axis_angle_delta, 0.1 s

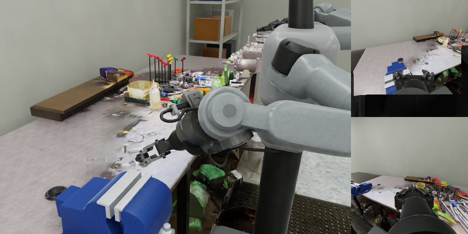R 193 -505 427, 89 37 -26, 38 -93 0, 7. L 292 444 234, 74 -32 -60, -39 -92 2, 89. Camera -16 1006 611, 36 -84 -40, -92 -39 0

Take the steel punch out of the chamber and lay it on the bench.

right position: 0.1 -0.1 0.2; rotation: -0.68 -0.73 0.03 0.6; gripper: 0.0
